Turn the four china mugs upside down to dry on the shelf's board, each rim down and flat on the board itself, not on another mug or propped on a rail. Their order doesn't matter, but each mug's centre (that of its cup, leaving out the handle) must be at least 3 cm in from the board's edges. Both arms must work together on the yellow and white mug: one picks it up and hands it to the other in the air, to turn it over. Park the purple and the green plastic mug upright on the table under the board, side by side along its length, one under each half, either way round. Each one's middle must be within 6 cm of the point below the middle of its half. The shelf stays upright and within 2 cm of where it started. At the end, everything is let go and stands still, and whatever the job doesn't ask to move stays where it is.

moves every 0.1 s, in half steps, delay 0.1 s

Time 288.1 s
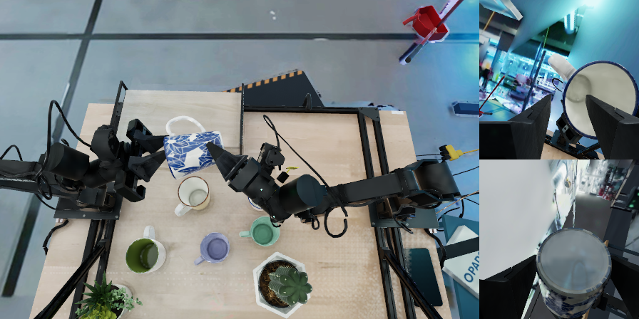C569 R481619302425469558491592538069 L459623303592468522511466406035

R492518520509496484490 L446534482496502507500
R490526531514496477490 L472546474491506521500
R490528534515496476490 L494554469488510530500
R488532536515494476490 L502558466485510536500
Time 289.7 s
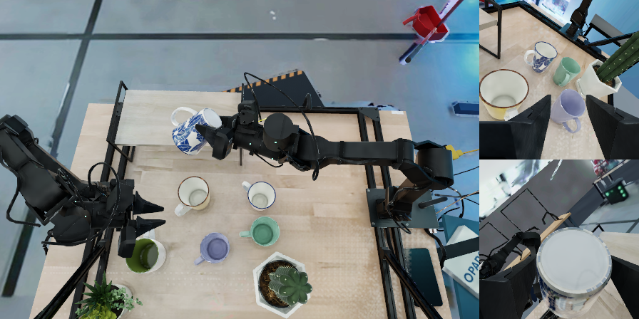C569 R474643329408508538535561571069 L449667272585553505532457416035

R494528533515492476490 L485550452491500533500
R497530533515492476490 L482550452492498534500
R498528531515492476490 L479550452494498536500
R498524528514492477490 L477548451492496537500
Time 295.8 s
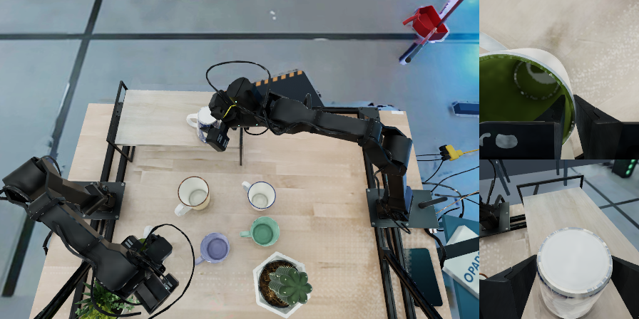C569 R472669345420554527533501595069 L434709245499600501574501433007

R500516500
R501520499
R500500500500500500490
R500500500
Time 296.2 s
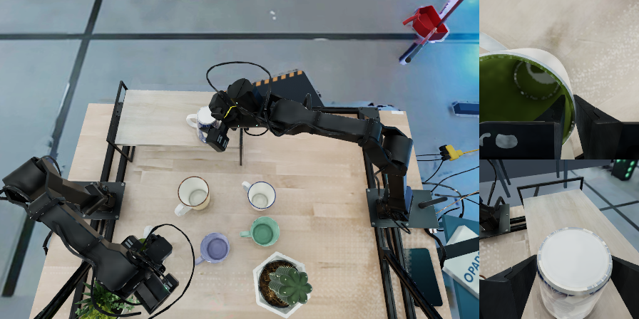C569 R472669345420553527533501595069 L434709245499600501574501433007

R500506500
hold
R500504500
hold
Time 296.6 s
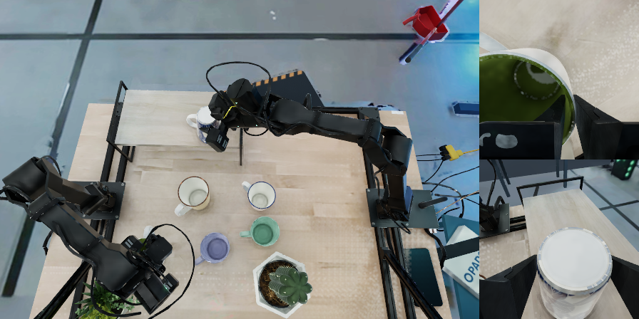C569 R471669345420553527533501594069 L434709245499600501574501433007

R500504500500500500514 L499472501
R500504500500500500512 L499442501
R501504499500500500510 L510424501493498490493
L514424505487498482493
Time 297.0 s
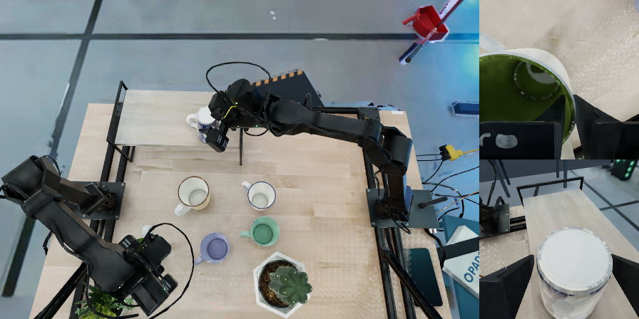C569 R471670345420553527533501594079 L434701245500600500575500433007

L513452504488498486493
R515488495 L516464504487498485493
R529478489 L521466507482498478493
R542472485 L527458509478498471493
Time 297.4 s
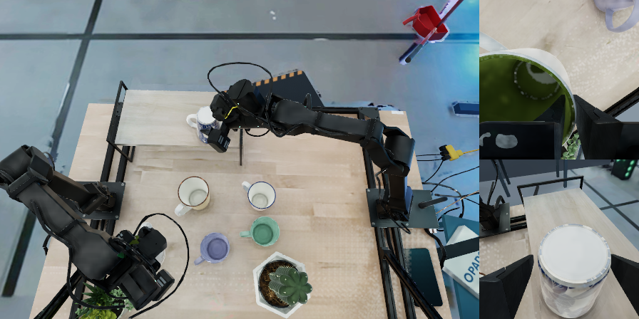C569 R474668344420553527533501594079 L438692246513599490575484435007

R549470483 L527458509478496471493
R552464480501498501500 L524458509479496472493
R552458477503496503500 L524458509479498472493
R532470484 L516474507487498482493
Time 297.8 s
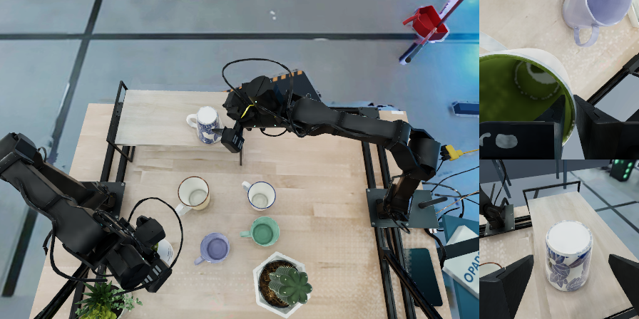C569 R484660340419552527532500595079 L443685248531592477571461441007

R498474487510490512500 L516474507487498482493
R473472485519482521500 L519466507484498476493
R461474480523478525461 L524458512481496471493
R458482471523476525461 L524456512479496469493
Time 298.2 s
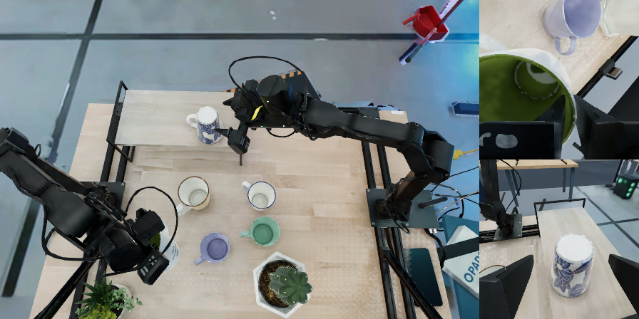C569 R481654337411539524523494597067 L447679250545584468564445447007

R461498463522474523473 L522458515479496469493
R466506457520474522492 L520458516482496469493
R482508450520474522500 L522456518484498468493
R493510444522474521500 L520456519484498468493
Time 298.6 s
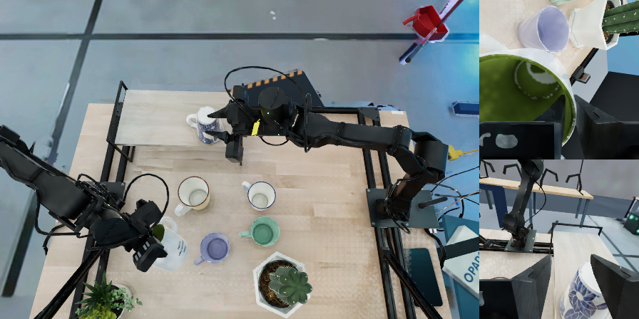C569 R474654329403521511507482598040 L451672253561568461553427456007

R503508439525474521500 L519458521484496468493
R510506437526476519500 L516456521484496468493
R518502437526476519500 L515456525485496466493
R520500439526476519500 L513454527486496465493
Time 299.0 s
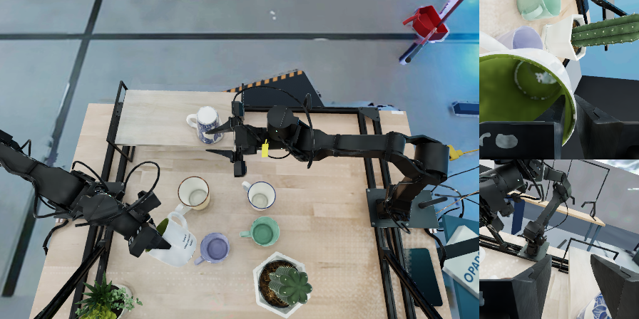C569 R476655317400507496494466594040 L455665258575549456537413466007

R521498443526478519500 L512452525488496466493
R520494447527480520500 L511452527488496466493
R520490453527480520500 L508454527488496466493
R517490459526482519500 L508454530488494466493
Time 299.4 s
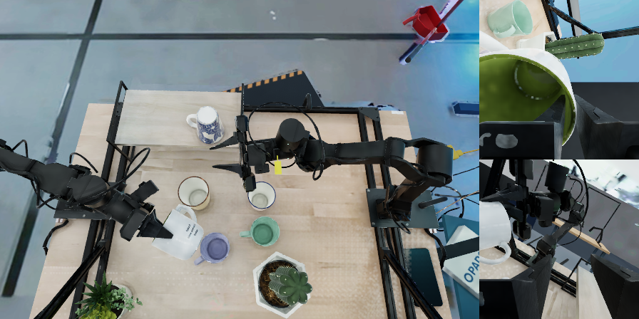C569 R479653306402494481486448584040 L458657263585528456517405474007

R515492467525482518500 L505452530489494465493
R512492470525484518500 L501450531491494466493
R509496473526484519500 L498448531491494466493
R509496476525484521500 L497448533492494465493
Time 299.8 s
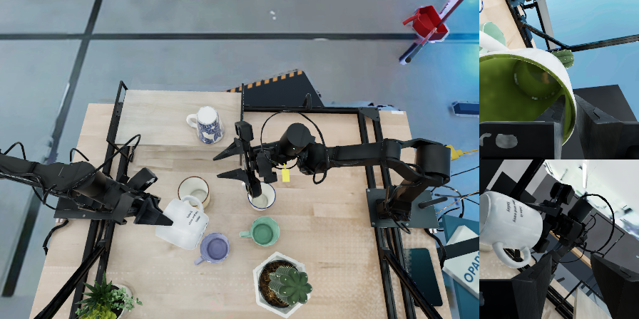C569 R482651300406486468485432572040 L459649269591505459497402481007

R508498480525484521500 L495450531492492468493
R505498486522486518500 L494454527494494472493
R504498490517490514500 L495464520495496476493
R503500494509496508500 L496478513497496486493
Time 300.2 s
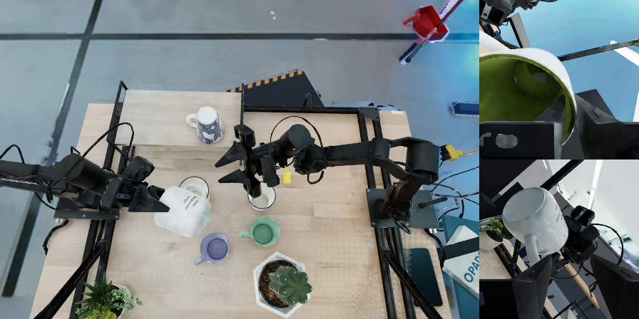C569 R483650297412480456488421560040 L459641275592486463479403485007

R501500496507496507500 L495480509497498489493
R503500497509496505500 L495478511497498489493
R504500496510494507500 L495480511498498487493
R503500497507496507500 L495480509500498489493
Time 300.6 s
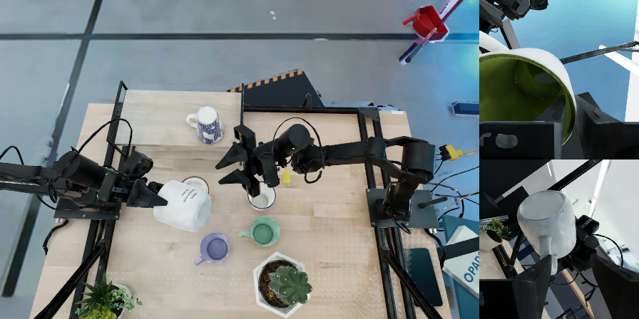C569 R483650296415479452490417555040 L458638277591479465473405487007

R500502497506496506500 L496484507500498492493
R501502499504498504500 L494484506498498493493
R501500499504498504500 L494484506498498493493
R503500497504498504500 L496486507498498493493
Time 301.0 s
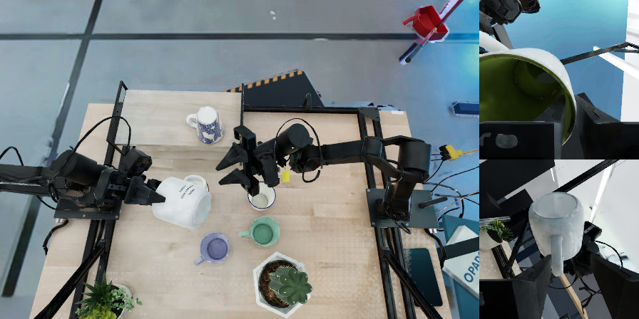C569 R483650295416478450491415552040 L458636278591476465470406487007

R503500497506496503500 L497486506500500492493
L497488503
L497492500
L496492499
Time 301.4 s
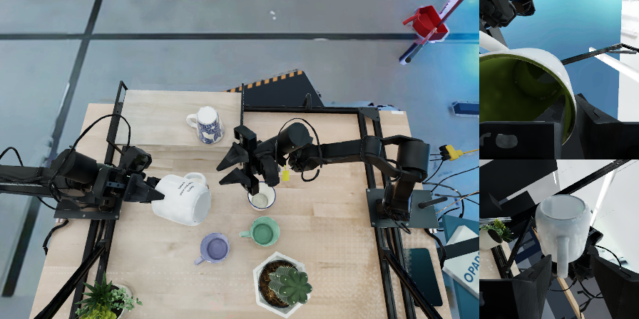C569 R484650295418478448492413550040 L458635279590473465467407487007

L497492500
L497492500
L497494500
hold
hold
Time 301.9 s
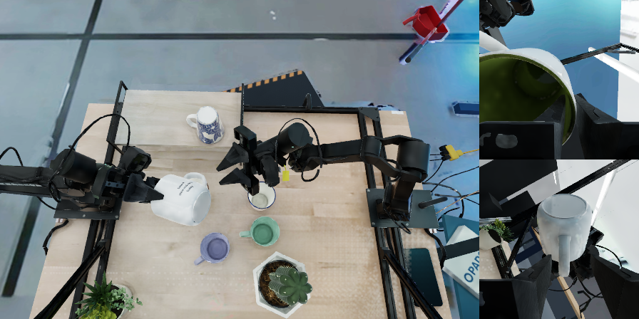C569 R484650295418478448492414550040 L457635279590472466466407487007

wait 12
R480504498497504500500
R462512497494506497500
R459504491496504499500
R466494487
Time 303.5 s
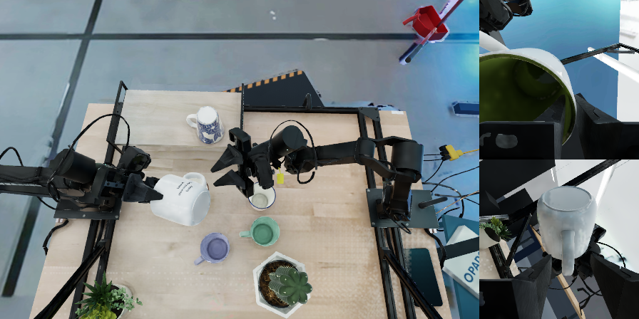C569 R478652294416478450492415552040 L457634279590472466466407487007

R481492491
R484494491
R481498491
R486496492
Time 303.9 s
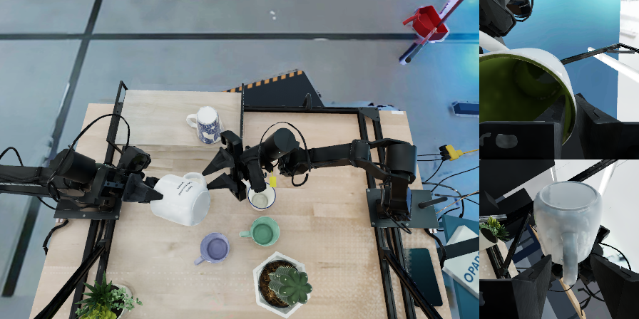C569 R474650292416478450492415552040 L457634279590472466466407487007

R489496495
R489496495
R490496496
R491498495
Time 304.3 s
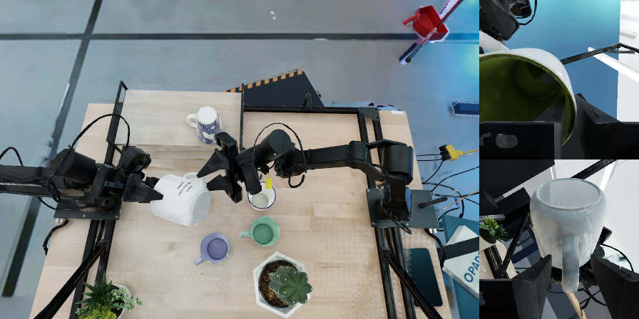C569 R472650291416478450492415552040 L457634279590472466466407487007

R490498496
R490498496
R490498496
R490496496
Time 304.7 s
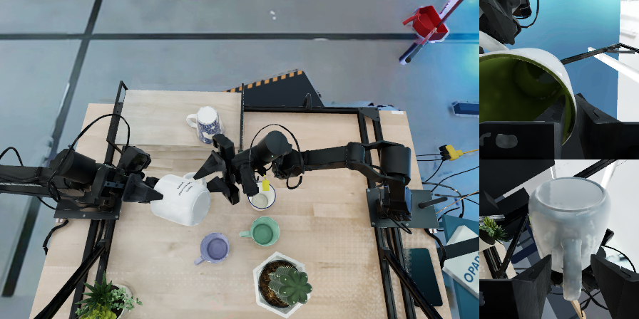C569 R470649290416478450492415552040 L457634279590472466466407487007

R494498497
R499500499500500500460
R500502500500500500460
R500498500500500500473
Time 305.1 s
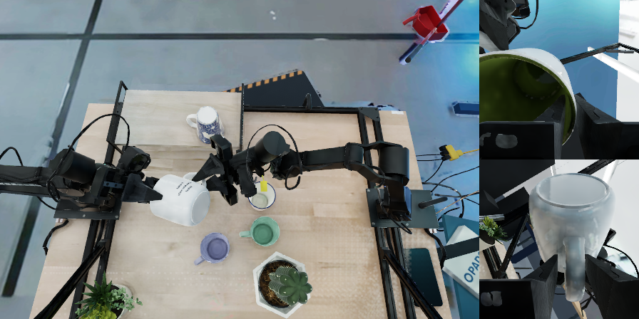C569 R470650290416478451492415552014 L457634278589472465465407487007

R500498497500500500487
R500498497500500500487
R501498499500500500487
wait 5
L501502501499498501529
L500500500500500500529
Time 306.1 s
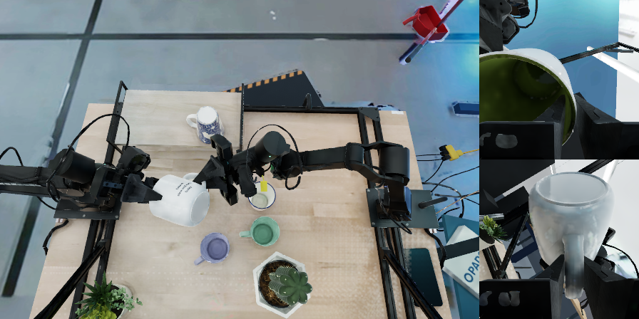C569 R470650290416478451492415552014 L457634279589471466465407487012

L500500500500500500524
R500496503 L500502497500502500506
R500496503
hold
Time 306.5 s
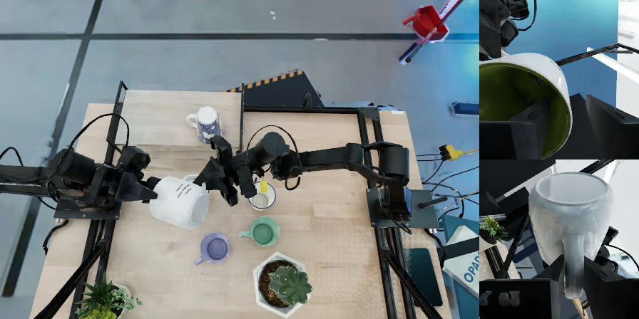C569 R470650289416479450491415552014 L457634279589471466465407487035

hold
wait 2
L483504506
L468510514
L454516520
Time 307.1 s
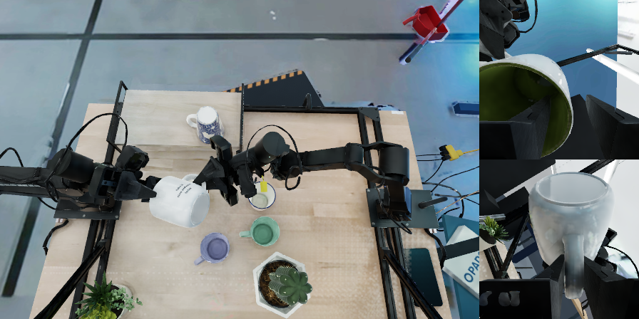C569 R470650289416479451491415552014 L454635280590471467465407487035

L447520521
R498496517496504499490 L445528517507500501500
R499492533493506496490 L448534511514500502500
R500492541491508495490 L474536492527502504500
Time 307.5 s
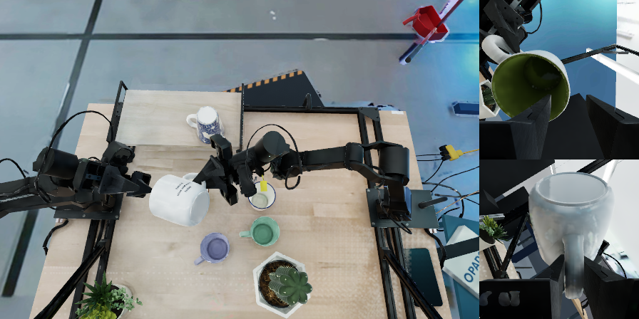C569 R469649292414478453492416554014 L443639284589471466464408483035

R501492542491510495490 L501534479535504503500
R501490540490510496490 L513534474541506503500
R500490538490508496490 L513534474542506502500
R500490538490508496490 L512532473541506500500
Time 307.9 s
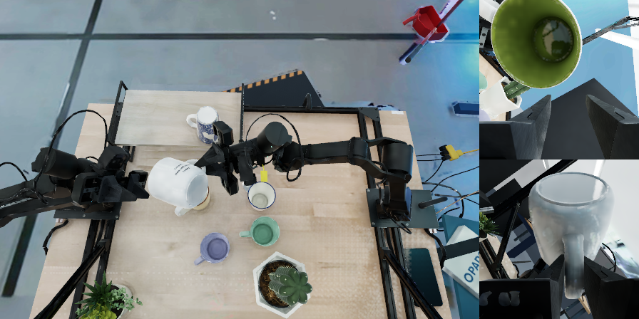C569 R469648300411478460493420560014 L443645279588484455465415461035

R501492540491510495490 L513534474541506500500
R501492540491510495490 L516536477540506502500
R501490540491508497490 L515536478540506502500
R501492540491508497490 L514534477540506502500
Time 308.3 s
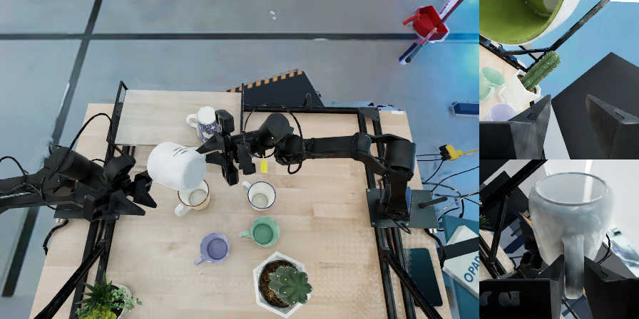C569 R469646308408479467494424565014 L446653274586499449464428440035

R502492538491510495490 L514534480540506502500
R502494538491510495490 L514532480540506502500
R502492538490508496490 L514532480541506503500
R502492541490508496490 L512530478540508502500
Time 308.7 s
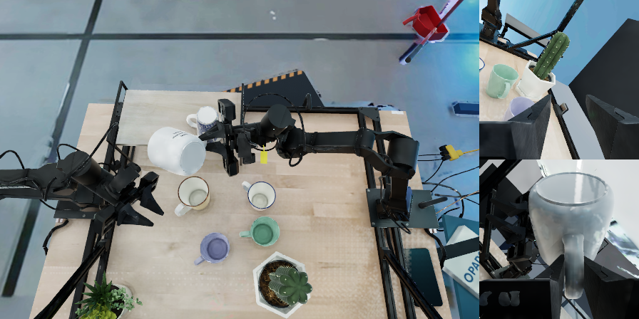C569 R470645316405480475496428570014 L449660270584515447462447424035

R501492540490510496490 L511532483540508502500
R502490538490510496490 L511530483540510502500
R502492538490510496490 L511532483538510503500
R502492538491508495490 L511532486538510503500
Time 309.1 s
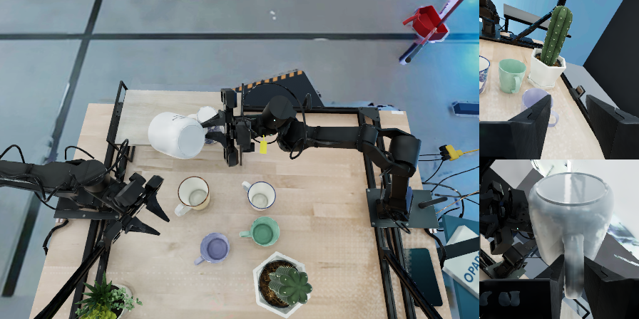C569 R470643324403482482499434575014 L451667267579532448458468415035

R502494538491510495490 L511532486538510503500
R502494541490510496490 L511530488540510502500
R504494540490510496490 L511530488540512502500
R504494540490510496490 L510528487538514503500
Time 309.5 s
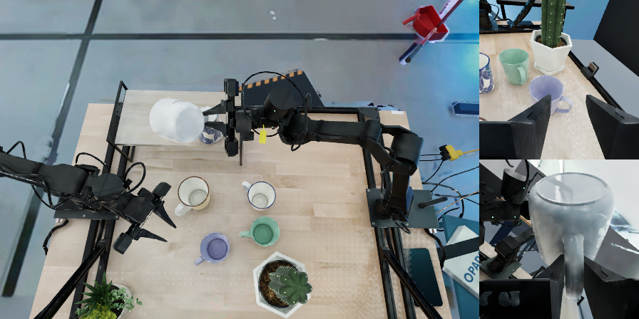C569 R470642332402484490502439579014 L453674264574549454452490413035

R504496540490510496490 L508526486538514503500
R504496540490510496490 L510526487538514503500
R502500538489510495490 L508526488538512503500
R502502541489510495490 L510524490538514503500
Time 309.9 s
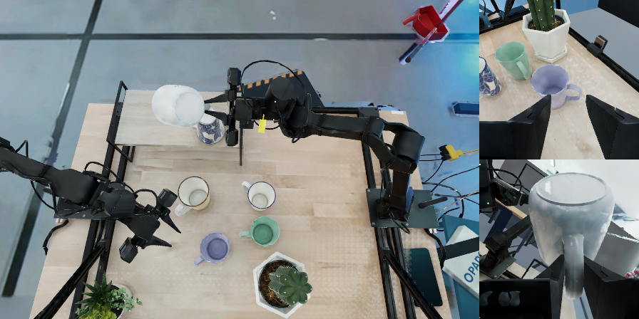C569 R471641340401487499506444583014 L455680262567563461443511419035

R504502540489510495490 L507524487538516503500
R505504541489510495490 L507524490538514503500
R504508540489510495490 L505522489537516502500
R504506540489510495490 L507520490537516502500
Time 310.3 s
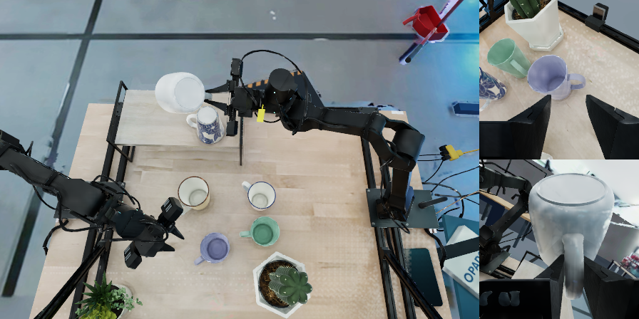C569 R472643348401491507510451587014 L456685259562574472434529431035

R504510540487512493490 L507520490537518502500
R505514535486512492490 L505520489535518503500
R507516534486510492490 L507522490535518503500
R507522534486510489490 L507522490537518502500
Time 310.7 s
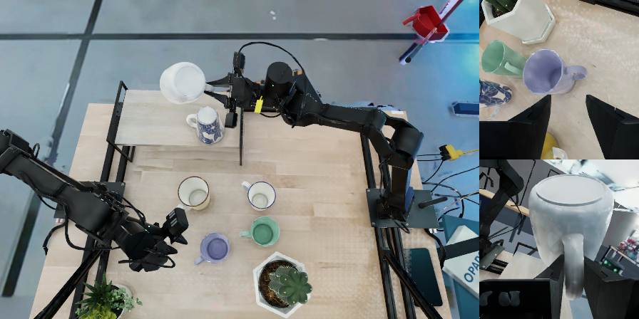C569 R473645355401498515515459590014 L457689257556581484425542450035

R507522534484512491490 L505520491537520502500
R508524530484512491490 L505520491535520503500
R509526525484510491490 L505520491535520503500
R509522520486508489490 L507516490535520503500
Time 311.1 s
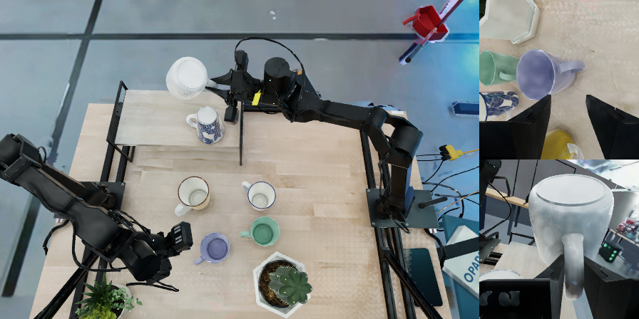C569 R474650361403507523519467593014 L458694256553585496418550473035

R508522518486508489490 L504514490535520503500
R506520514486508489490 L504510487535522503500
R507520513486508489490 L504510487535522503500
R507518510484506491490 L505504486534522502500
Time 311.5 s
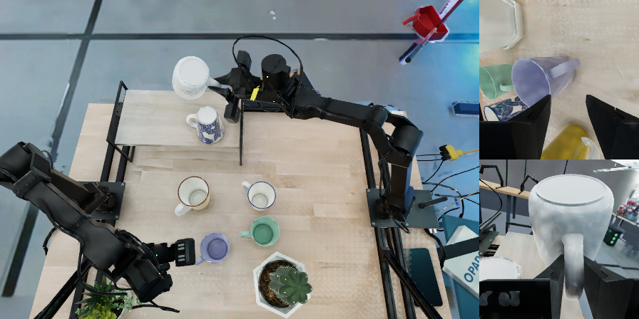C569 R476655364405517527523475594014 L459696253551585510414551498035

R507518507486506492490 L502504486533522503500
R507516507487506490490 L501504484533522503500
R507514507487506490490 L502502483533522503500
R506512506487506490490 L501500482534524502500
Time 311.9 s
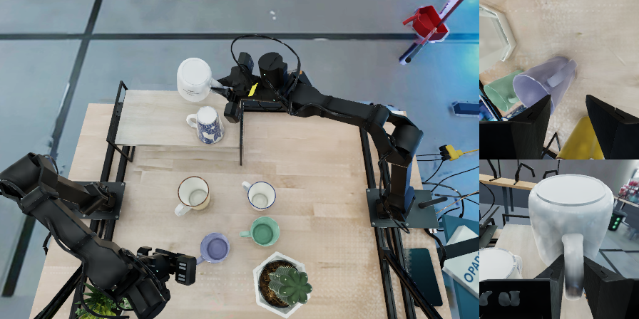C569 R477659366408527529525482595014 L459697250551583521415547523035

R504512501487506490490 L500500483533524503500
R503508500491504495490 L500500489520514502500
R503508500493502493490 L500500492517512502500
R503506500493500493490 L500502492518514504500
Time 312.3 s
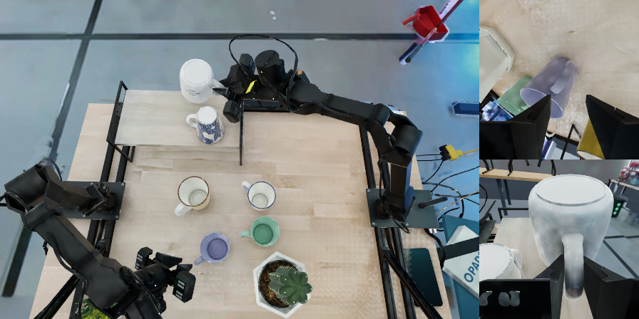C569 R478661366411533530528488595014 L459697248552580528417539540035

R504506498491500495490 L500502489521516504500
L501502493513508501500
R501504499494500497490 L500502494511508503500
R501504499496502496490 L498502493516512504500
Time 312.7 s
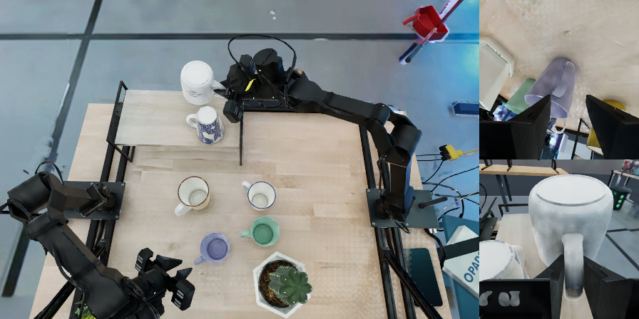C569 R479662366412538529528491596014 L459698246553578533420533551035

R501504499494502494490 L500504492518514504500
R500504497496500496490 L500502494514510502500
L500500497507504501500
hold
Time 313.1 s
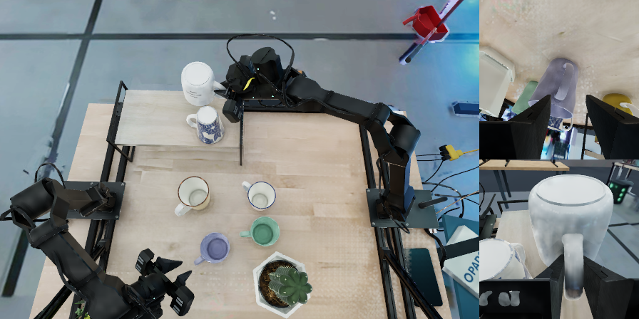C569 R479663366414541529529493596014 L459698245554576537424525560035

hold
hold
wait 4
R501504499494500497490 L500506494513510504500
R503506497491500495490 L498510490523518508500
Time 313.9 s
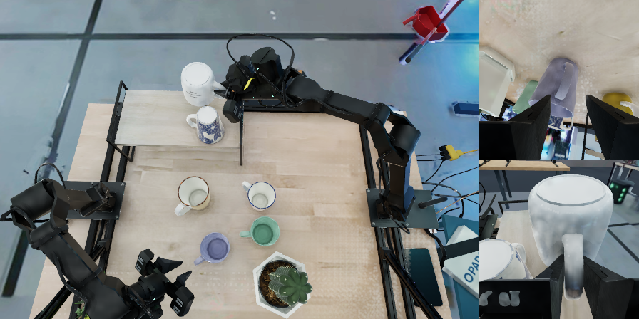C569 R479663365414541528528494596014 L459699245554576537425523561035

R501504496496500496490 L498508493519514507500
R501502499497502497490 L498506496514510505500
R503504497496502496490 L499506499516510504500
R501504496494500494490 L498508496519514507500
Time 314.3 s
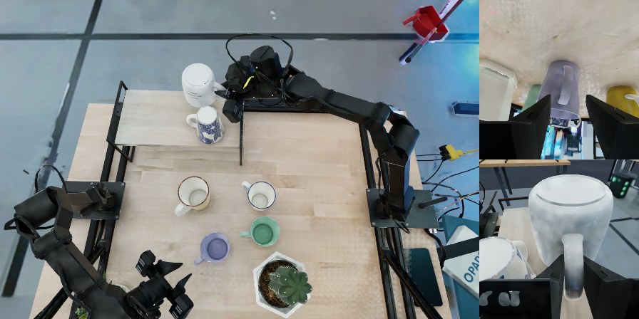C569 R480663365415545527529496596014 L459700244554573542430511571035

R501504499 L498506496511510505500
R503502500496500499490 L500504497511508505500
R503504497496500499490 L499506499514510505500
R503504497497500497490 L499506499513508504500
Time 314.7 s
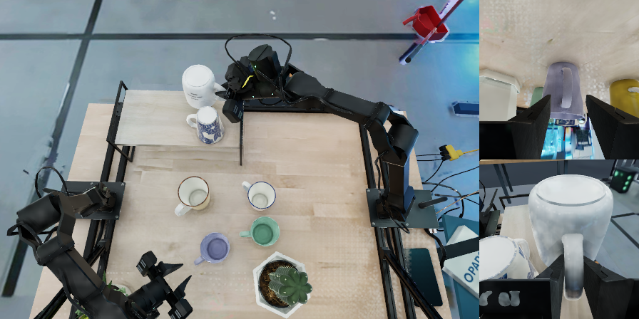C569 R480664364416548526529499596014 L459702243554571544435502576035

L500502500507504501500
hold
hold
hold
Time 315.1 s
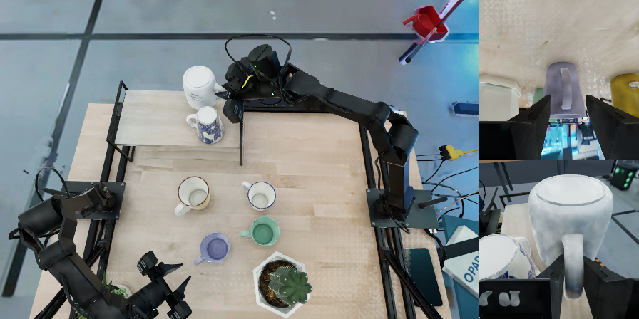C569 R480664364416548525529499596014 L459702243555570546437498578035

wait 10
R502518504499502501490 L507512510500508500500
R506534508 L517520519500516500500
R510542510500502503490 L522522521500512500500
R510536510 L520520514
R506530506500500503490 L516518509
